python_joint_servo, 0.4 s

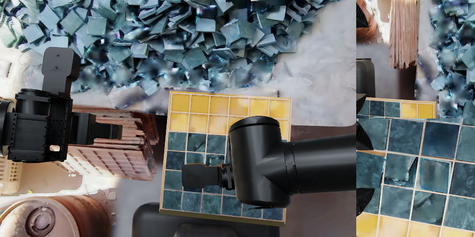R joints -45 -18 109 -96 -39 72 -12, 216 -70 -1, 17 -4 -98, 98 11 17, 58. L joints -5 67 -40 -124 112 38 61, 258 248 160, 16 -4 -99, -4 -100 3, 94. Camera 149 32 770, 23 7 -97, 5 -100 -6
right.servo_j([-0.794, -0.316, 1.905, -1.671, -0.687, 1.258, -0.212])
right.gripper.move(0.058)
left.servo_j([-0.084, 1.175, -0.700, -2.164, 1.953, 0.661, 1.060])
left.gripper.move(0.094)

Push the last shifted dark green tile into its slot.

right.servo_j([-0.668, -0.366, 1.735, -1.699, -0.759, 1.312, -0.352])
